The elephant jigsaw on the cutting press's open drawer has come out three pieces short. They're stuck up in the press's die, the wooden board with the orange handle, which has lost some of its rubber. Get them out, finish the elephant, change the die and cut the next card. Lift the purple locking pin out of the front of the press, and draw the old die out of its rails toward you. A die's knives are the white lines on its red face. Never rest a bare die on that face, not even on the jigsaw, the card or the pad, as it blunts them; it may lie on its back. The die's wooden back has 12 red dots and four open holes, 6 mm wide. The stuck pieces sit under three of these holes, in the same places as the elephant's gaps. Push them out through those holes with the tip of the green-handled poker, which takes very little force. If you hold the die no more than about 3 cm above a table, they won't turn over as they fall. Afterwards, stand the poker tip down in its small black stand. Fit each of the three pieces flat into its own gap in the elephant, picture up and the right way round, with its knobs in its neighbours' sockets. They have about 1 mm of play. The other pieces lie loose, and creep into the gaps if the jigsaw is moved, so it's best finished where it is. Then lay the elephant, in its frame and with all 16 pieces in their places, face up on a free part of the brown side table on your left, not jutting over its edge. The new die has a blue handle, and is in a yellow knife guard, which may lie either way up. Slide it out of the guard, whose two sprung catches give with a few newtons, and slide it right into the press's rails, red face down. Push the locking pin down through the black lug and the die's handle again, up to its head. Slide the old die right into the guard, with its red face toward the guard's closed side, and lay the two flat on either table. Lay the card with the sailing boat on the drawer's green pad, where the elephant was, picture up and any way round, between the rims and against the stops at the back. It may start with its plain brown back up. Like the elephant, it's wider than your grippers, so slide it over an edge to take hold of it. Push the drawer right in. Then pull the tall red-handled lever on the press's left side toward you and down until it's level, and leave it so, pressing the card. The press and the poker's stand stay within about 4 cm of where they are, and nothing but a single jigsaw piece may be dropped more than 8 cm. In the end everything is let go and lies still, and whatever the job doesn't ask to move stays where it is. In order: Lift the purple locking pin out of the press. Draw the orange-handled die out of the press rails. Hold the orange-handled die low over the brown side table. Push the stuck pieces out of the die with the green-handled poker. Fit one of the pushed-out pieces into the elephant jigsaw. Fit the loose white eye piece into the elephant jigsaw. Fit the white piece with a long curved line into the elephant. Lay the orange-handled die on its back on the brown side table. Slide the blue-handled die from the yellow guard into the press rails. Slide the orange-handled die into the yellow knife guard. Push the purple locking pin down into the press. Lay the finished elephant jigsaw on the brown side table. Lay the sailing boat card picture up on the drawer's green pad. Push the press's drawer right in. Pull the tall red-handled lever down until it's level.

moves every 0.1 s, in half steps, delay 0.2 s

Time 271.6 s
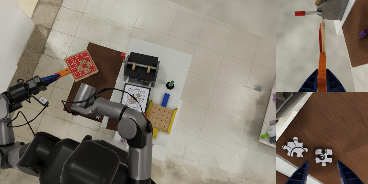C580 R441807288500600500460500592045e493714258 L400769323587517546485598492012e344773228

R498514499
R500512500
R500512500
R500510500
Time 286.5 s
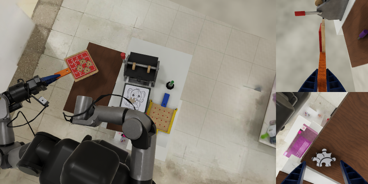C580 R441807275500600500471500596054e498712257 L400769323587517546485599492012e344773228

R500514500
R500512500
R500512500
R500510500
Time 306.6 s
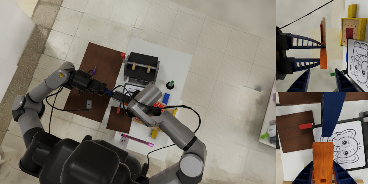C580 R489768284480598508535499594029e544694230 L474762293588525460475597506044e363766283

R485500482496488491490 L438488536483492506500
R488500489497492494490 L436488535480492507500
R492500491498494495490 L438488536480490507500
R494500494502476497490 L439488534480490507500
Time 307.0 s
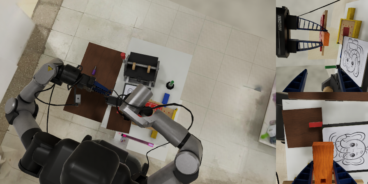C580 R486768280485599504526500596029e541693232 L461760300589524461471595491049e357762281

R498500496505460498490e506514506 L436488535477490508500
R500502500505460498490 L439488534480490507500
R499502497505446498490 L439488534480492507500
R498502499508432498490 L436488535478492506500e472452496
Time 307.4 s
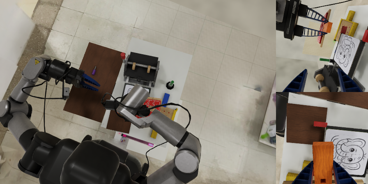C580 R485768280486599504503497600029e541694233 L449757306590522463467591475049e352757279

R498502499510432499490 L438486536480490507500e471448498
R499502497511426497490 L439492534478490511500
R501500498511418497490 L439490534479492509500
R500500500508436498490 L450490527484492505500
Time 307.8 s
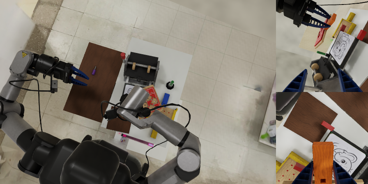C580 R485768280486599504450490586029e542697234 L436755313591521465465584458049e347749278

R500502500508448498490 L466490520489494503500e490464501
R501502498508440498490e502492492 L470492517489496503500e487446502
R488506500504460498490e490486501 L482498511467492514500
R479510504502484497490 L494502503446488522500
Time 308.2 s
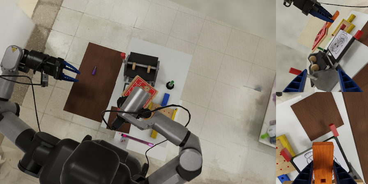C580 R485768279486599503415486550029e542698235 L427753318592520467465578449049e346743278

R456520505500480496490 L499500502430484527500
R442528509499474493490 L499498502418480532500
R453522506500480496490 L499500502442486522500
R453522506500480496490 L500500500460490514500
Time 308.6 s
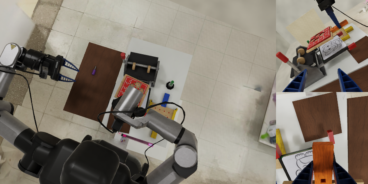C580 R477772280489599501407490536029e537698239 L426753318592521467462533414049e344736279

R444526510498476495490e444498535 L499498502457490515500
R446524506498478495490e444498530 L499498502464492514500
R449524508501478494490 L499498502484496507500
R441528510501472494490
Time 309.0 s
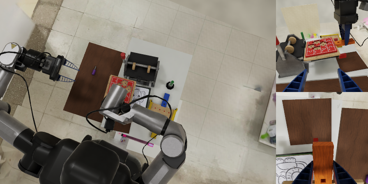C580 R467777281492600499403493522029e526699246 L426753318592521467466501406049e344733279

R446526506498476495490
R450530506498478495490
R448538510501474494490
R455534507500480496490
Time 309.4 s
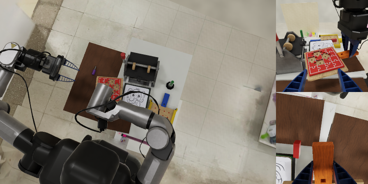C580 R456782283497600498400497503029e515701252 L426753318592521467466500406049e344732279

R469544506501482498490
R479560509503480499490 Le501486503
R483564502501482498490 Le501484503
R488558500501488498490
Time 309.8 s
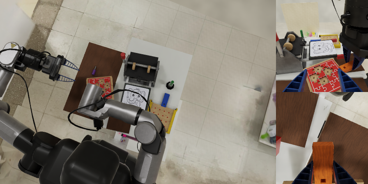C580 R448792285499600499401499486029e507706255 L426753318592521467467500406049e344731279

R493550501501490498490
R497544501500492500490
R497536501500494500490
R500522500
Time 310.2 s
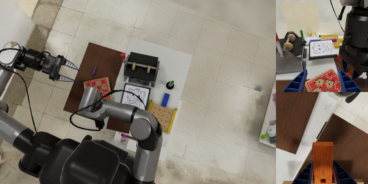C580 R446802285499600500402500478029e504712257 L426753318592521467467500406049e344730279

R498516499
R499518502
R500518500
R500516500
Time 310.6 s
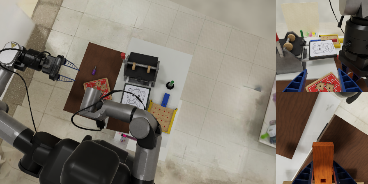C580 R446806285500600500403500477029e504714258 L426753318592521467467500406049e344730279

R499516502
R499516502
R500514500 Le501488503
R500510500 Le501488503
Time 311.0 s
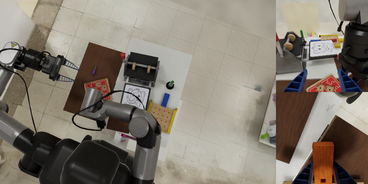C580 R446809285500600500403500477029e503716258 L426753318592521467467500406049e344730279

R500504500
hold
hold
hold
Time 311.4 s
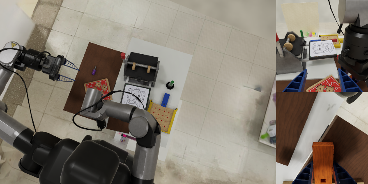C580 R446810285500600500403500477029e503716258 L426753318592521467467500406049e345728279

R500502500500498500520
R500502500500498500520
R500502500500500500516
hold
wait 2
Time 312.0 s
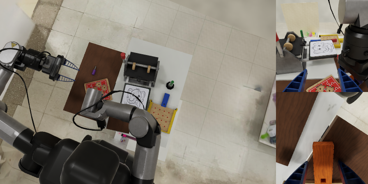C580 R446810285500600500403500476048e503716258 L426753318592521467467500406049e345728279

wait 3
R500484500
R500468500
R508434502500506500500
R518412501500514500500
R536406505502524501500
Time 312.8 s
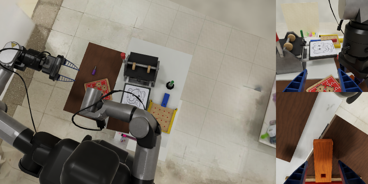C580 R447804285500600499402500479048e505713257 L426753318592521467467500406049e345728279

R553412504502530501500
R564442504502530501500
R565468502500526500500
R564482497498522499500
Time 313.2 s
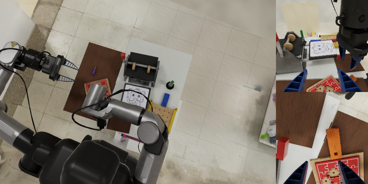C580 R457788286499600500400499499048e513704253 L426753318592521467467500406049e345728279

R565490498500520500500
R571498496500520500500
R574500498500522500500
R549500498500514500500
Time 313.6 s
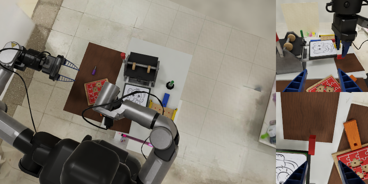C580 R471785286499600500401499515048e523702249 L426753318592521467467500406049e345728279

R548500497500514500500
R561500498500520500500e535488474
R573500500498522499500e541488468
R549498498498514499500
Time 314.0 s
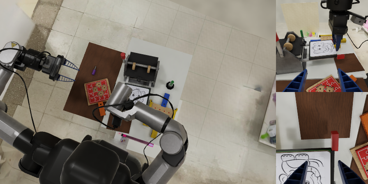C580 R482785286499600500404499528048e532701244 L426753318592521467467500406049e345728279

R548498497500514500500
R562498496500520500500
R574500498500522500500
R549500498500514500500
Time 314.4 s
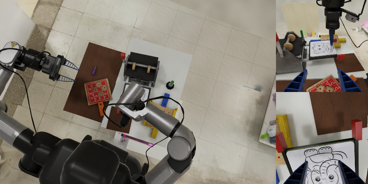C580 R494785286499600500409499541048e538700239 L426753318592521467467500406049e345728279

R548500497498514499500
R561498498498518499500
R574500498500524500500
R549500498500516500500
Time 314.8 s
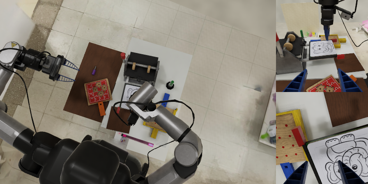C580 R506785286500600500414500552048e544700234 L426753318592521467467500406049e345728279

R549500498500516500500
R563498499500520500500e518492473
R570498498500522500500e516492472
R555496501500516500500
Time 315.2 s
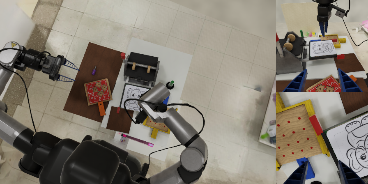C580 R518785285500600500422500563048e548700229 L426753318592521467467500406049e345728279

R543498501500512500500
R523500499500534500500
R508500498500556500500
R498498499500576500500
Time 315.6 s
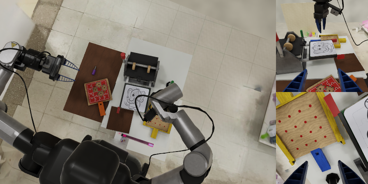C580 R527785286500600500435500576048e550699226 L426753318592521467467500406049e345728279

R498498499500594500500
R500498500500598500500
R501498503500598500500
R499496502500598500500
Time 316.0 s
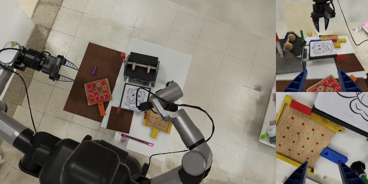C580 R527785285500600500498500600048e549698227 L426753318592521467467500406049e345728279

R500496500500598500500e502510504
R502498501500598500500e505514503
R497500501501598503500
R498500499500598500500
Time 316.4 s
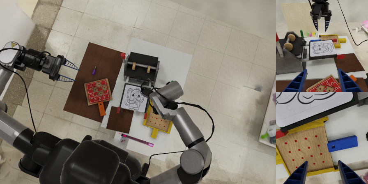C580 R527785286500600500568500573048e548698228 L426753318592521467467500406049e345728279

R500498500500598500500
R499498502500580500500e504508500
R502498501500562500500e507512499
R503508506501538503500
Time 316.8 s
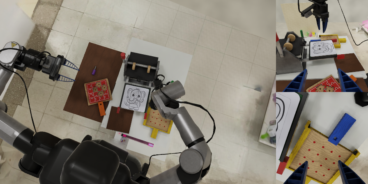C580 R527785286501600500599499510048e548698228 L426753318592521467467500406049e345728279

R510514510502516501500
R519532520503518499500
R525542525503522499500
R520532518501516498500
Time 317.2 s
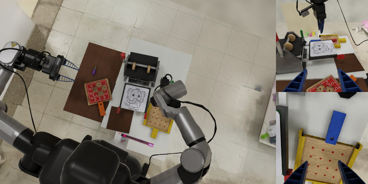C580 R529788289500600502599500489048e548700229 L426753318592521467467500406049e345728279

R516524516503514499500
R513524517503514499500
R515524511500512500500
R510518510500508500500
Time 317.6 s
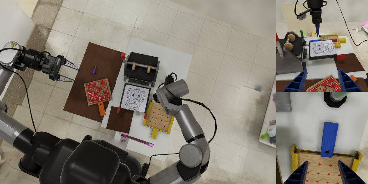C580 R533794292501600504597500477048e548703231 L426753318592521467467500406049e345728279

R508514509502508501500
R506510506e506518501
R507510504500504500500e506518501
R503510506502506501500
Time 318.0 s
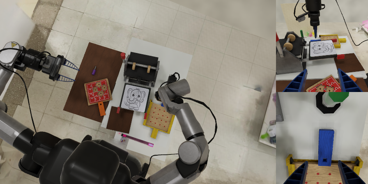C580 R535798294502600504596500472048e548706233 L426753318592521467467500406049e345728279

R505510507500506500500
R505508507500506500500
R503506502
hold
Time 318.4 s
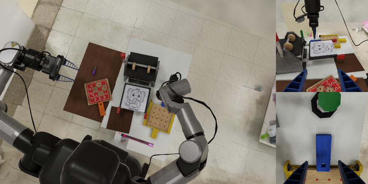C580 R536799296502600505595500468048e548708233 L426753318592521467467500406049e345728279

hold
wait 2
R500510500
R500520500
R498528499
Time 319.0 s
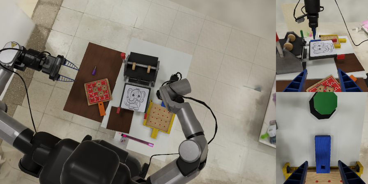C580 R536800296501600505594500467048e548709234 L426753318592521467467500406049e345728279

R498528499497500501500
R501524498
R500516500
R500512500
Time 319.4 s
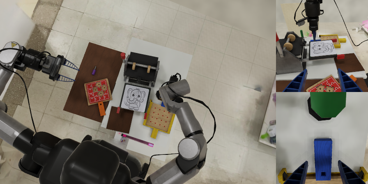C580 R536806296501600504594500467048e548711235 L426753318592521467467500406049e345728279

R500512500
R502514501e503518502
R500514500e502520504
R496512500
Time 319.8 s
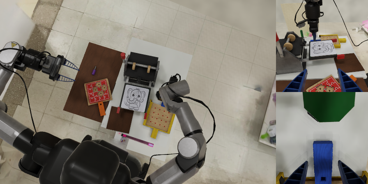C580 R537808296502600504594500467048e548713235 L426753318592521467467500406049e345728279

R497508501
R499504502500500500460
R499500502500500500460
R499500502500500500468
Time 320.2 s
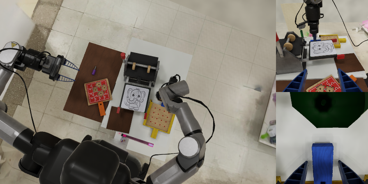C580 R536810296501600504594500467033e549715235 L426753318592521467467500406049e345728279

R499500502500500500473
R499500502500500500472
R499498502500500500472
hold
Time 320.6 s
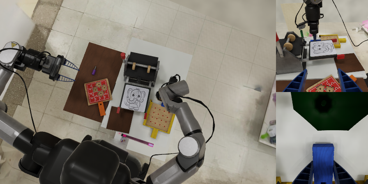C580 R536810296502600503594500467029e549715235 L426753318592521467467500406049e345728279

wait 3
R499494502
R500490500
R506484497
R511478493
R522476485
R530476480
R526464478
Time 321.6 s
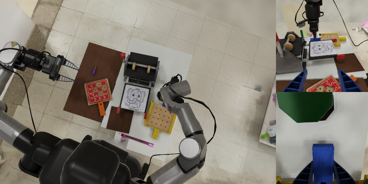C580 R539807294502600504594500467029e550713233 L426753318592521467467500406049e345728279

R517450482
R505434487500496500490
R500428488500492500490
R496446495502494501490
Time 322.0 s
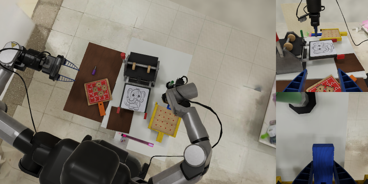C580 R543798290502600503594499467029e552709229 L426753318592521467467500406049e345728279

R491448495499490502490
R484438488497482501490
R485430494502482501490
R482430492499480502490e487458490
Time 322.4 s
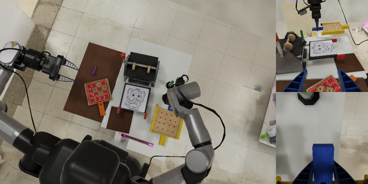C580 R542786288501600502597499476029e552703226 L426753318592521467467500406049e345728279

R480430491497478501490e482458495
R487436495499480497490
R487450495500484500490
R487458495499488502490 Le503490502
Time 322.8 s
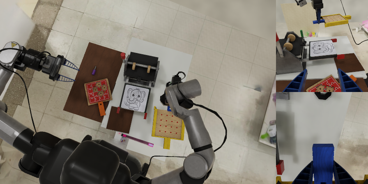C580 R538772286500600500600500491029e550697225 L426753318592521467467500406049e345728279

R492476498500468500490 Le503488502
R500492500501444498490
R501500498500420500490
R498498499500404500490
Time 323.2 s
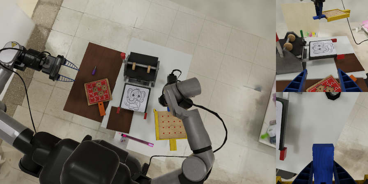C580 R537767286500600500599500517029e548694224 L426753318592521467466500406049e345727280

R498498499500402500490
R499500497500402500490
R501500498500402500490
R499500497500400500490
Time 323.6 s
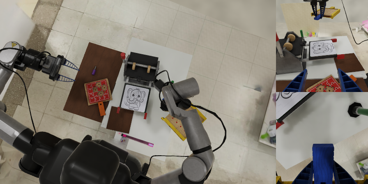C580 R536767286500600500560500580029e549694224 L426753318592521467466500406049e345727280

R501500498500400500490
R501500498500402500490
R501498498500404500490 L509502496
R499498497500400500490 L516502493
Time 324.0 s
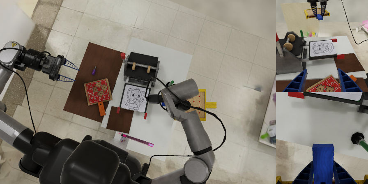C580 R536767286500600500487500599029e550695223 L426753318592521467467500406049e345727279

R501500498502402501490 L528504484500502500500
R501500498502402501490 L540508479500504500500
R501500498501402498490 L547508474
R500498500501400498490 L551508471498504499500
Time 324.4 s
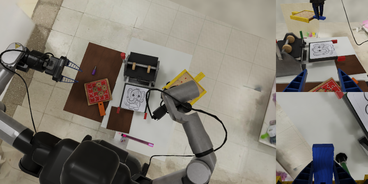C580 R536767285499600500421500561029e551696222 L432753316592521467466500406049e345727279

R500498500500400500490 L549508470
R500498500500402500490 L551508471500504500500
R500498500501420503490 L551508471
R500498500501438503490 L553508471500504500500
